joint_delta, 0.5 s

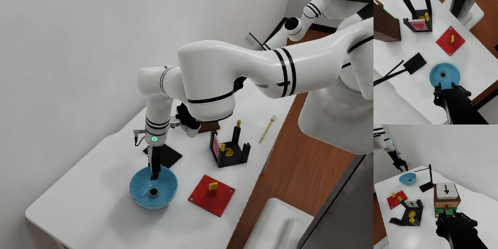R joints 29 68 22 91 -42 -1 -72, 379 -158 159, 49 52 -70, 73 -68 0, 29. L joints -54 -71 152 71 -82 -56 98, 395 298 143, 15 2 -99, -70 70 -9, 43. Camera 53 686 799, 37 -63 -68, -85 -52 1

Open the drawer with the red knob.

R513547500450498509498495 L500500500500500500500501
